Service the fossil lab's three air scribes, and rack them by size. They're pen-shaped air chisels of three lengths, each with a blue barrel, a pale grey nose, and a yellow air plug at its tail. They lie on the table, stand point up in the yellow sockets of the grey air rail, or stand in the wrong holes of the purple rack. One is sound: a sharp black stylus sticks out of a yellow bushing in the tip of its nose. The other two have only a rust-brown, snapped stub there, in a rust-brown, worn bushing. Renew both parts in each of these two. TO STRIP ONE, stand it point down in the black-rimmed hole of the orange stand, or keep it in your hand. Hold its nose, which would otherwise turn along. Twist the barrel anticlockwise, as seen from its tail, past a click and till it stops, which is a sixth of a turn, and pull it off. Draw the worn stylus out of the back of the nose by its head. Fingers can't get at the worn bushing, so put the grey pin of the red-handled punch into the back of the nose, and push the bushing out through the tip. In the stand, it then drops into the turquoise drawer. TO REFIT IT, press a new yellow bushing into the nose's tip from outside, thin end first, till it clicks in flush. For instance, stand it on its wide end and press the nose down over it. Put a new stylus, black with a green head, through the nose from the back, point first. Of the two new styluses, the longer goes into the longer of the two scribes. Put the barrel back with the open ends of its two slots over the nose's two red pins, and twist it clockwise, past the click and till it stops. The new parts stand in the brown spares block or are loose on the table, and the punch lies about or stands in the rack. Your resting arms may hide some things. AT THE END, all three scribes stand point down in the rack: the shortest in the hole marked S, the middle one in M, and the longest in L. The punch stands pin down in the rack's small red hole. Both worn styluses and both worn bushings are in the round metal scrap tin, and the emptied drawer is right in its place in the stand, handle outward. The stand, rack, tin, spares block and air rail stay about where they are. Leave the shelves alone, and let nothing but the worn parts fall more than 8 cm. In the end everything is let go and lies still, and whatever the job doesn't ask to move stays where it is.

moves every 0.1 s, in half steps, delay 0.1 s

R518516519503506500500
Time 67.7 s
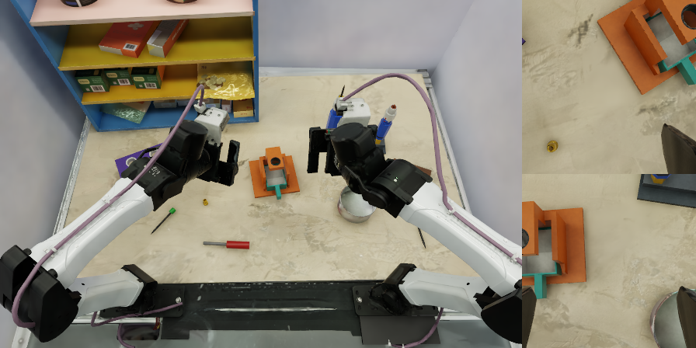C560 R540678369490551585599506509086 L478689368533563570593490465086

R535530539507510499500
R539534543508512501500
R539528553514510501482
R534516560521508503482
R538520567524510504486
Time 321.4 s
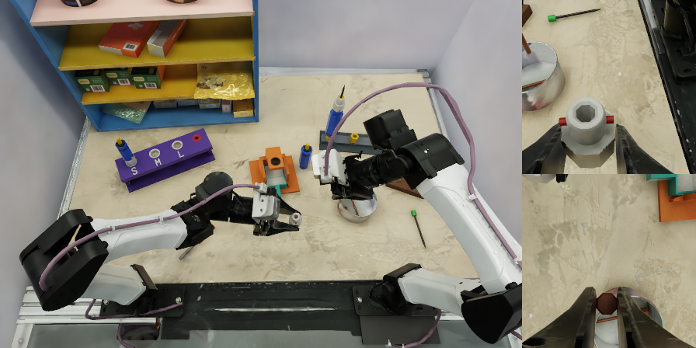C560 R540682346433574508494484599012 L520693329599512496495510401028

R544568518502480483490
R536556515501484486490
R534558513503482485490
R537562516506482482490
R542568522506484479490
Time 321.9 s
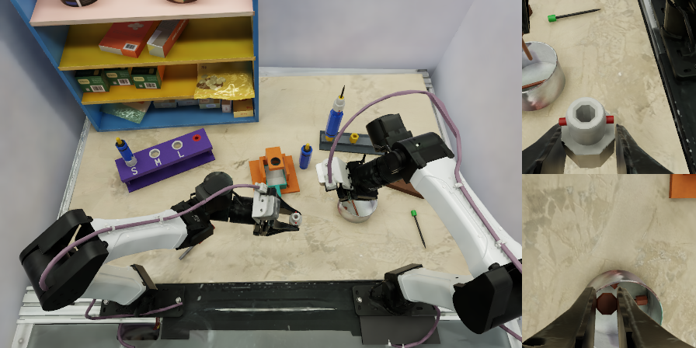C560 R546693349439579503486485598012 L520693329599512496495510401028

R546574527505484475490
R543572527508482472490
R540564526508482475490
R542558525507486481490
R540550524507490486490
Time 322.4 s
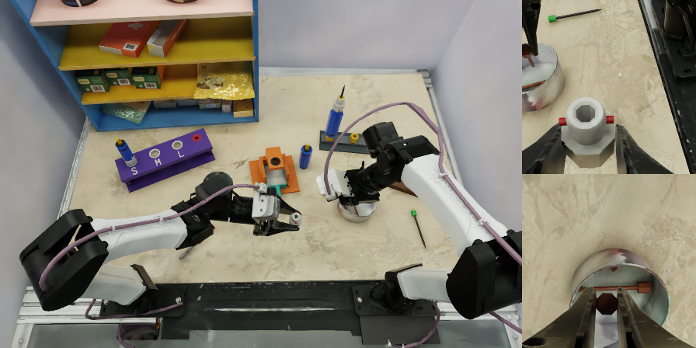C560 R553706353449586500477486596012 L520693329599512496495510401028

R537542519505492491490
R530534514502492493490
R519522510502492496490
R515520506500492497490
R514518501500492497490
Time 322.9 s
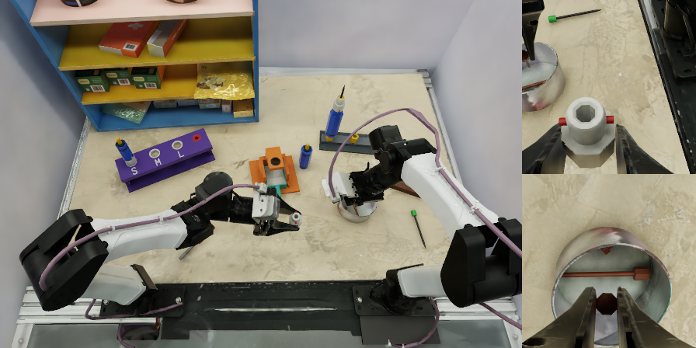C560 R558713357452588502475485596012 L520693329599512496495510401028

R516518500497494497490
R516520500497494497490
R514520498497496497490
R513520497496494498490
R512516495496496498490
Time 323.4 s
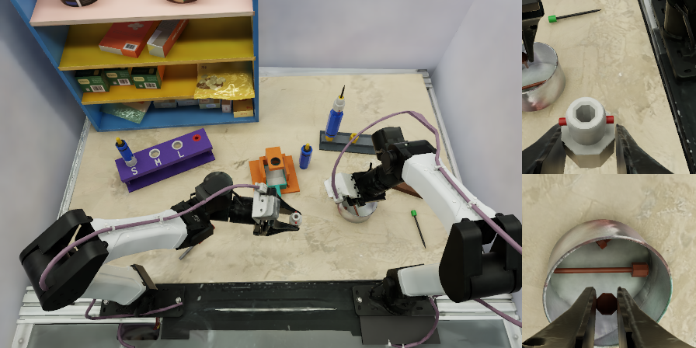C560 R560715358453588502474484595012 L520693329599512496495510401028

R507510496496494498490
R504506492496494498490
R502504490496494498490
R502504490496496498490
R502504490496496498490
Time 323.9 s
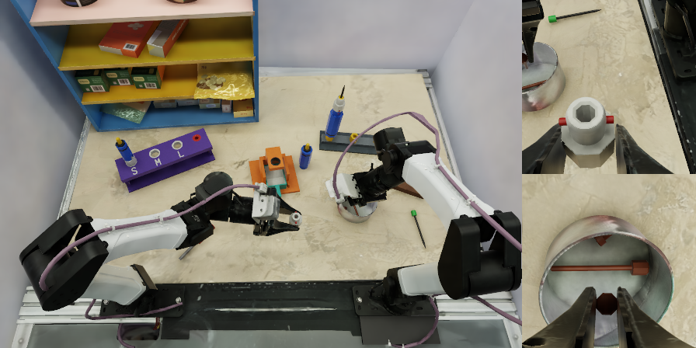C560 R561717359453588502474483595012 L520693329599512496495510401028

R502504490496496498490
R502504490
R502502490
R502502490
R502500493
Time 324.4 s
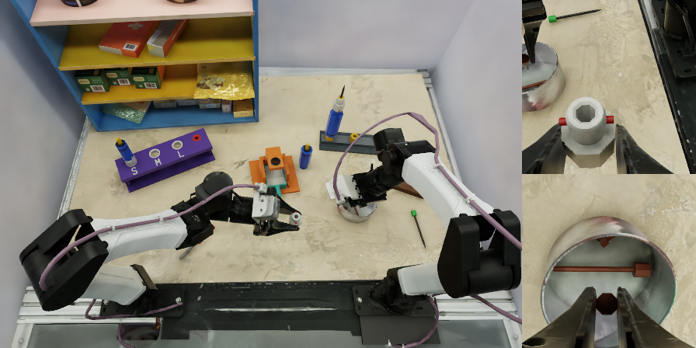C560 R561717358453588501472484595012 L520693329599512496495510401028

hold
hold
hold
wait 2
R501500502500502500516
R500500503500502500516
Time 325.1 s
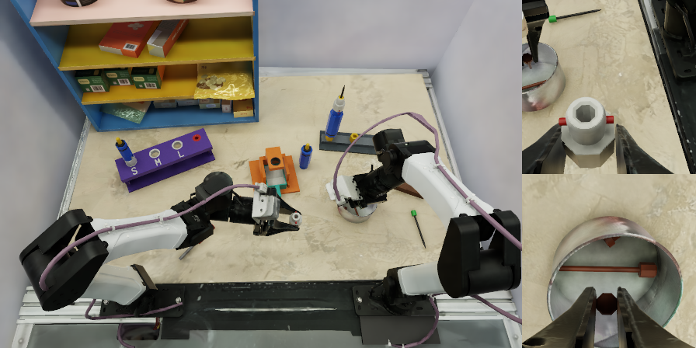C560 R561717357453588500472485595012 L520693329599512496495510401028

R498500501500502500515
hold
hold
hold
hold
